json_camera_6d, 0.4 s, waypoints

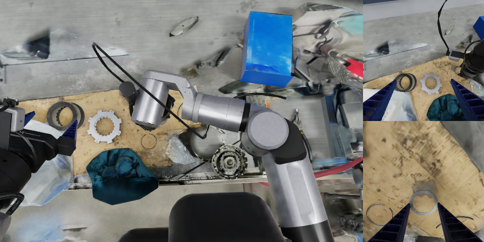R -69 -15 953, -7 10 99, 61 -78 12, 53. L -296 -5 685, 18 -61 77, 98 20 -8, 103. Camera 941, 0 -26 -97
{"right": {"position": [-0.069, -0.015, 0.953], "rotation": [-0.786, -0.618, 0.011, 0.614, -0.780, 0.122], "gripper": 0.053}, "left": {"position": [-0.296, -0.005, 0.685], "rotation": [0.106, -0.764, -0.636, 0.977, 0.198, -0.075], "gripper": 0.103}}

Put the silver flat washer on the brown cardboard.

{"right": {"position": [-0.069, -0.015, 0.953], "rotation": [-0.788, -0.616, 0.012, 0.613, -0.781, 0.121], "gripper": 0.067}, "left": {"position": [-0.296, -0.005, 0.685], "rotation": [0.106, -0.764, -0.636, 0.977, 0.198, -0.075], "gripper": 0.103}}
